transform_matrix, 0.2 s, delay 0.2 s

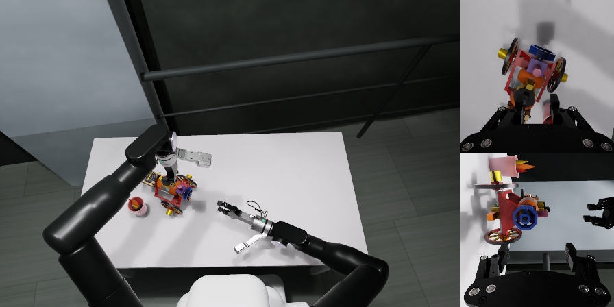R 400 15 146, 46 89 1, 1 -1 100, 67. L 484 175 283, 0 -1 -100, -100 9 0, 27. Camera 50 -2 1277, 46 -3 -89, -6 -100 0
right matrix: -0.887 0.006 0.462 0.400 0.462 -0.014 0.887 0.015 0.012 1.000 0.010 0.146; gripper: 0.067
left matrix: -0.090 -0.996 -0.004 0.484 -0.996 0.090 -0.009 0.175 0.009 0.003 -1.000 0.283; gripper: 0.027

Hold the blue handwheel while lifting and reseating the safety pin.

done
